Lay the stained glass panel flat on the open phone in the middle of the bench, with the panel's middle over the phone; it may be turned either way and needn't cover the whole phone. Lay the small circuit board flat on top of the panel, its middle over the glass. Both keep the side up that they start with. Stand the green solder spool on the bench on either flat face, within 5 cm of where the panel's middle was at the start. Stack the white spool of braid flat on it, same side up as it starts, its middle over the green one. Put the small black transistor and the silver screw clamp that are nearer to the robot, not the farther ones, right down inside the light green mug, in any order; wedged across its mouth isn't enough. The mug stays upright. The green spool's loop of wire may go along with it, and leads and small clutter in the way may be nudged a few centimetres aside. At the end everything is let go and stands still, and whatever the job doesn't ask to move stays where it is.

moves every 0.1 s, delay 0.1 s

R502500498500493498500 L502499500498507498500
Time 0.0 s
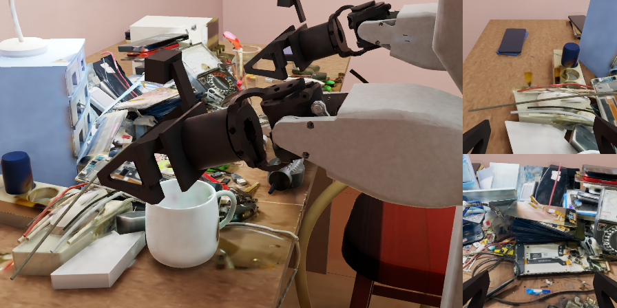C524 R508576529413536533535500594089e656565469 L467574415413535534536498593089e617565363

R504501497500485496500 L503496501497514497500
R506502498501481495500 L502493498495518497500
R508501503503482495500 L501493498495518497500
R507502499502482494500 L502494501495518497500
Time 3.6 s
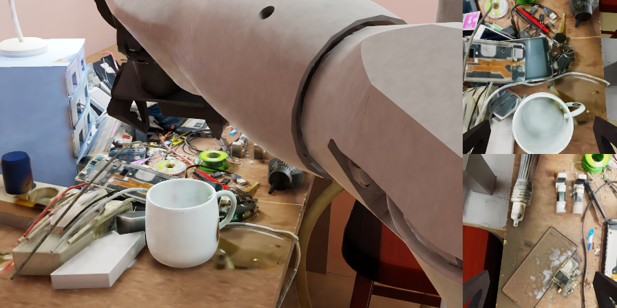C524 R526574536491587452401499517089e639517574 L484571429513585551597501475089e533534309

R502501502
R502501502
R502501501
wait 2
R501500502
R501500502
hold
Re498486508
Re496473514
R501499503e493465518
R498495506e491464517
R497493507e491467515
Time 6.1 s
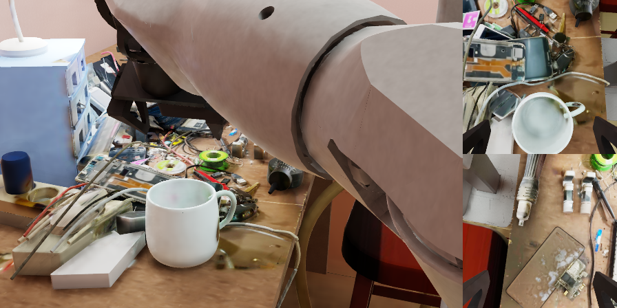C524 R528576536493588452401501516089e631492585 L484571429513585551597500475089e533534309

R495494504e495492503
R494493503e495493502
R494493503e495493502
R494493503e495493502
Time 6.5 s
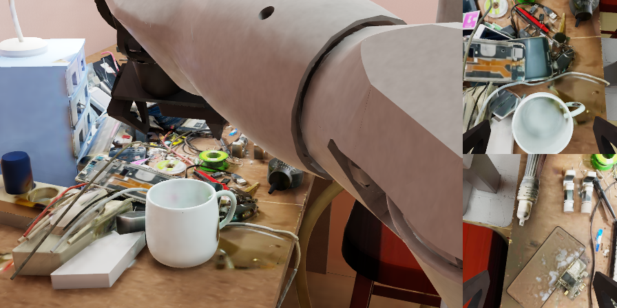C524 R528576536493588452401501515089e630489586 L484571429513585551597500475089e533534309

R494494503e495493502
R494494503e496493502
R494493503e496493502
R494493503
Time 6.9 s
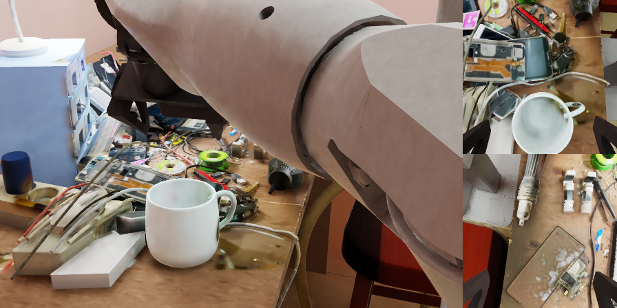C524 R528576536494588453401501515089e629487586 L484571429513585551597500475089e533534309

R494493503
R497497502
hold
hold
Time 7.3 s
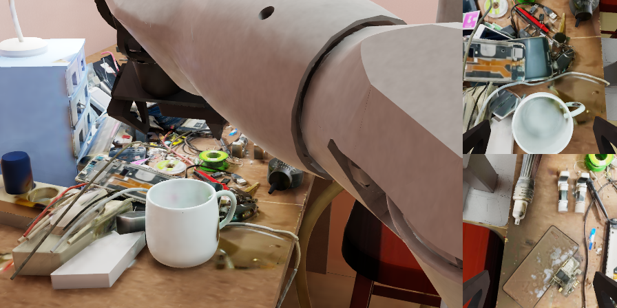C524 R527574537492588453401499515089e629486587 L484571429513585551597500475089e532534309

Le492488494
Le485477489
L498498497e480468487
L493495496e479467488
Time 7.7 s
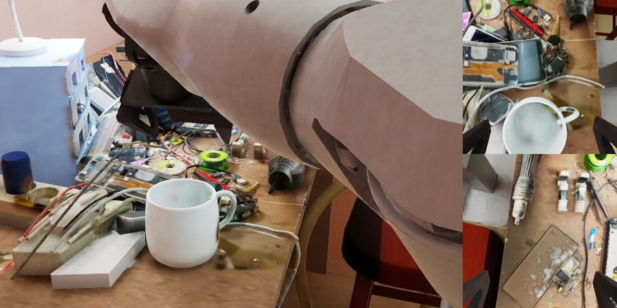C524 R527574537492588453401499516089e629486587 L486573430515584551597498475089e529530307

L492494497e480468490
L494494498e481470492
L494494499e483473494
L493493499e485475496
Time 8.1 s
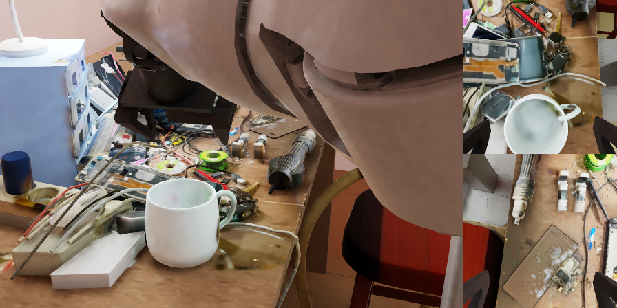C524 R527574537492588453401499516089e629486587 L486573429514585551597498475089e522518303

L493493500e486477497
L494493500e487478498
L495493501e487479499
L494493501e488480499
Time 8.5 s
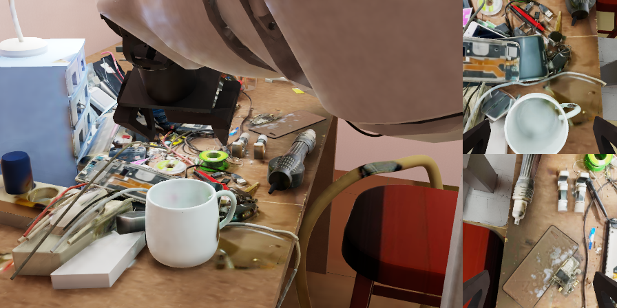C524 R527574537492588453401499516089e629486587 L485573429514585551597499475089e517510302

L494493502e489481500
L494493502e489482500
L494493502e490482501
L494493501e490482501
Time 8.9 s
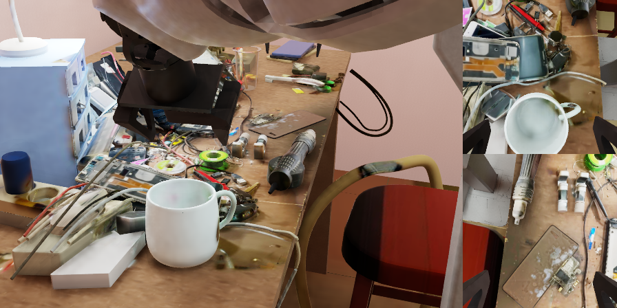C524 R527574537492588453401499516089e629486587 L485573429514585550597499475089e513503302

L494493501e490482501
L494493502e491483501
L494492503e490483502
L495492503e490483503
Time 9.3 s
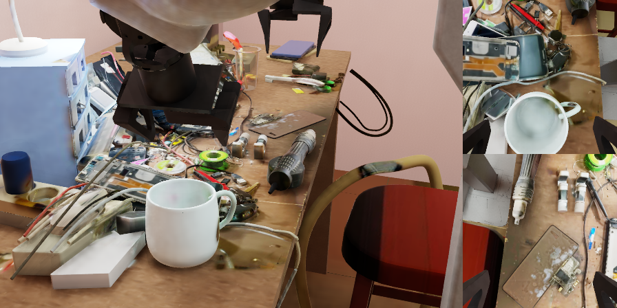C524 R527574537492588453401499516089e629486587 L485573429514585550597499475089e510497302

L495493503e491483503
L495493503e491483503
L495493503e490483504
L495492504e490482504
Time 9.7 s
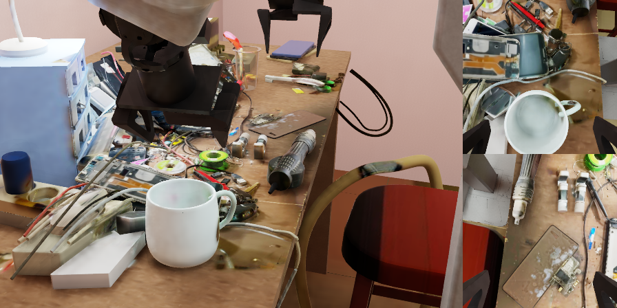C524 R527574537492588453401499516089e629486587 L485574428514585550597499475089e507491303

L496492505e491484505
L496492505
L496494505
L499496504
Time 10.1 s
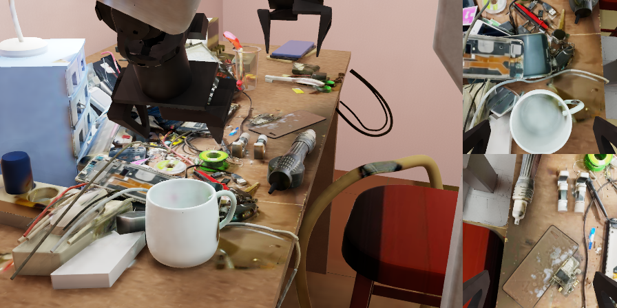C524 R527574537492588453401499516089e629486587 L483572429513585551597500475089e505486304

L502500502
L502500501
L502500501
L502500501
L502500501
L502500501
L502500501
hold
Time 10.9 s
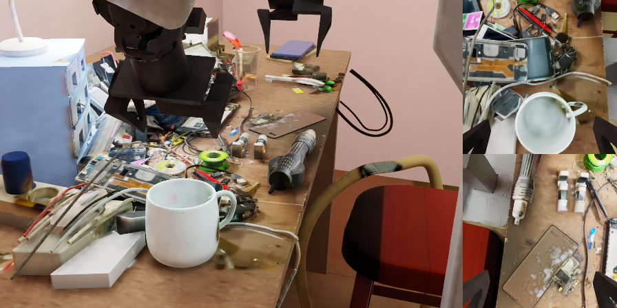C524 R527574537492588453401499516089e629486587 L483571429512585551597501475089e504485304

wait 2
R502511503504506497492
R504522507508513495492
R507529506510515493500
R509531505510514493500
R506529502510513494500
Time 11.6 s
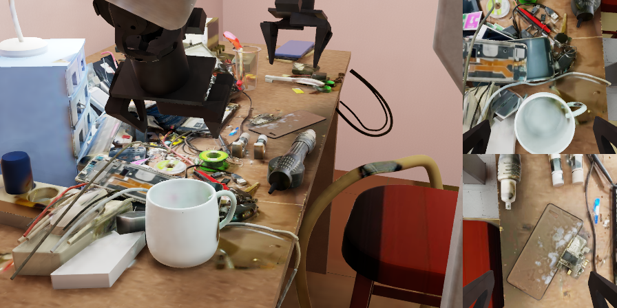C524 R528582542490593465406503535081e629487586 L483571429512585551597501475089e504486304

R505528502510513494500
R506528502510514494500
R506528502509514494500
R506526501508512494500
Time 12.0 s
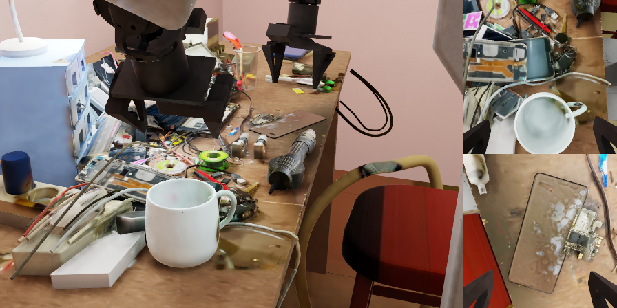C524 R529593545491598482416502554081e626490586 L483571429512585552597501475089e504486304

R505523501507510495500
R503519501506509496500
R502511499503505497500
R502509498502503498500
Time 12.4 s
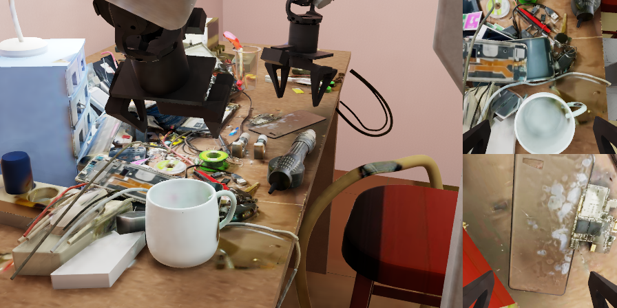C524 R531601547495600493425501566081e622494586 L483571429513585552597501475089e504486304

R501509500503504498500
R501510500503504498500
R502510498502504498500
R502509498502504498500
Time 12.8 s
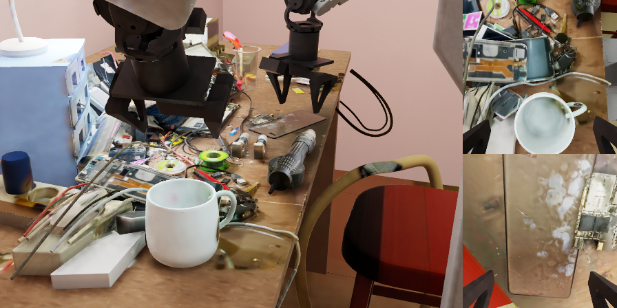C524 R532604547497600497429500570081e621496585 L483571429513585552597501475089e504486304

R502508499502503498500
R501508499502503498500
R500505498
R499503497
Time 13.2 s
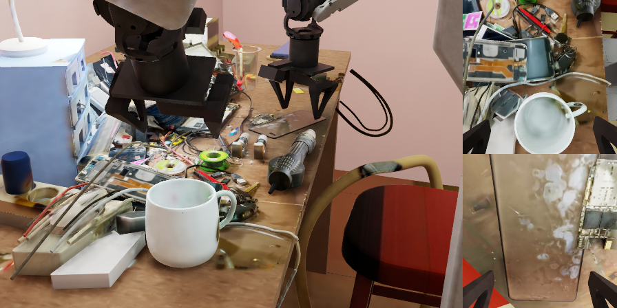C524 R533607548500600500432500574081e620498585 L483571429513585552597501475089e504486304

R499501497
R499500498
R500500498
R500500498
R500500498
R500500498
R500500498
hold
R499505499
R498510499
R498512498
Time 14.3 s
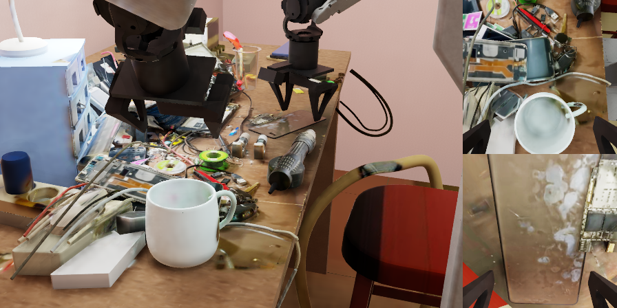C524 R533608548500600500433500574081e619499585 L483571429513585552597501475089e504486304

R499510499
R500506498
R499504499
R498503499
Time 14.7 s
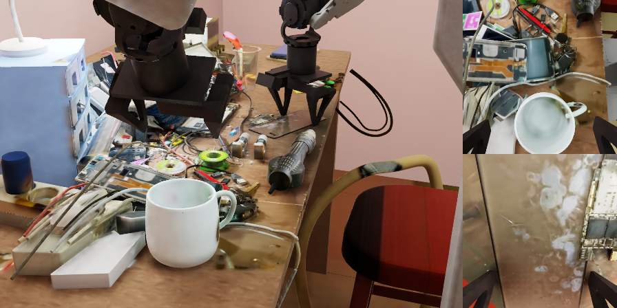C524 R533611548501600500433500574081e618501584 L483571429513585552597501475089e504486304

R498503499
R498503499500499501478
R498503499500499501478
R496503501501499502489
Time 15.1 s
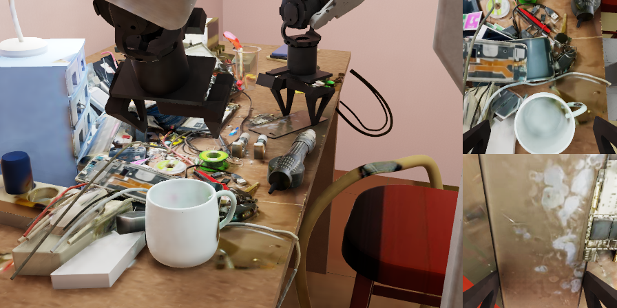C524 R533611547501600499433501575072e618501584 L483571429513585552597501475089e504486304

R499503501501500501489
R499503501501500501489
R501502497
R504502495
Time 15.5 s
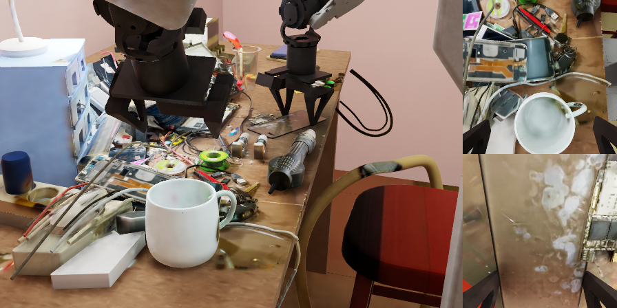C524 R532611548501600500434501575072e618501584 L483571429513585552597501475089e504486304

R506497492
R508492491
R507484494
R501475499
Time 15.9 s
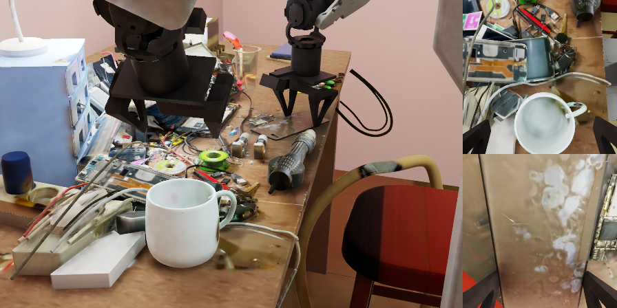C524 R535610544500600500433500574072e618500585 L483571429513585552597501475089e504486304

R492467505
R489461506501500503490e498467508
R492468503e499474506
R494475503e501480504
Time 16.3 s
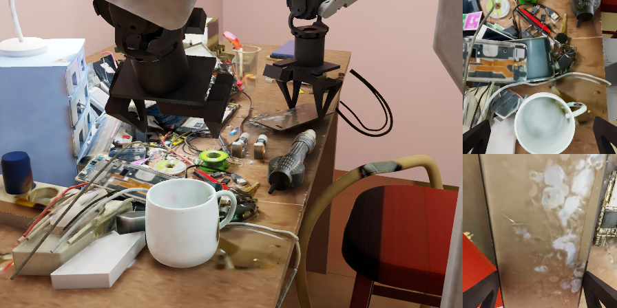C524 R535605544501600500433501574072e617494586 L483571429513585552597501475089e504486304

R495482503e501486503
R494487504
R496494503
R499498501
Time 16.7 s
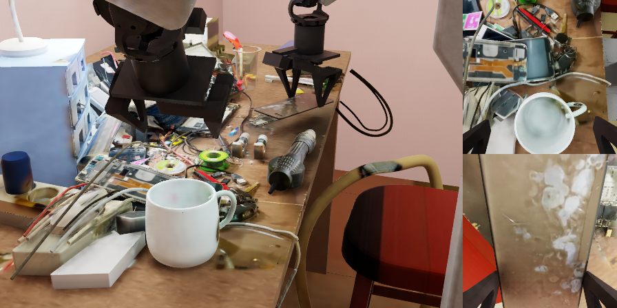C524 R535600545500600500433500574072e617489587 L483571429513585552597501475089e504486304

hold
hold
R487499499500495500490
R473499498500490500490
R461499498501487501490
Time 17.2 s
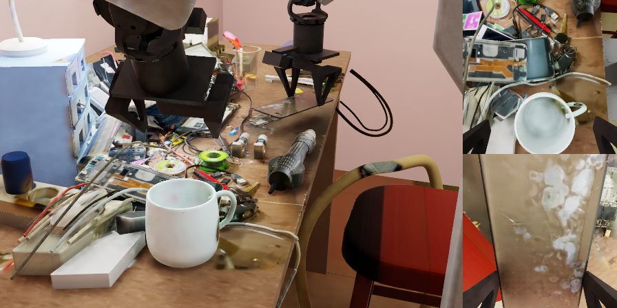C524 R534600545502600499430501572072e616489587 L483571429513585552597501475089e504486304

R456497496500486502490
R459497496500486501490e471513496
R461499497501487501490e474515495
R464503496500487501490
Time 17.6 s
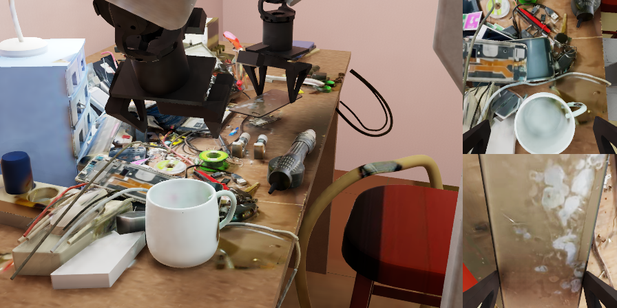C524 R517597545499600500418499557072e604492586 L483571429513585552597501475089e504486304

R471508493499487499490
R467503495500487499490
R459497498501487501490e472513492
R456496498501487502490e475517490
